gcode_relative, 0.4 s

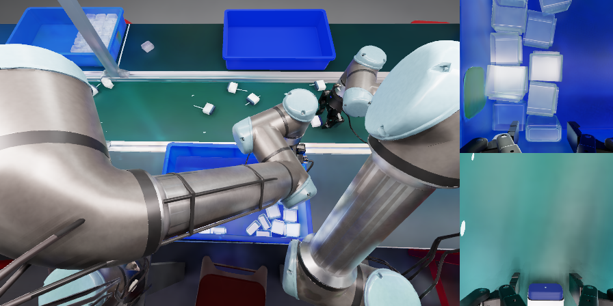R 575 -349 -13, -2 9 -100, -98 -19 0, 62. L 386 -152 37, 0 0 -100, 4 100 0, 61. Camera 74 -7 765, 41 2 -91, 2 -100 -1

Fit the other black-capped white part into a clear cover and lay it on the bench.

T1 G91 G1 X0.2 Y-0.3 Z0.3 A0.0 B0.0 C0.0 S7.9
T2 G91 G1 X-0.4 Y-0.3 Z-0.7 A0.0 B-0.2 C0.0 S10.6
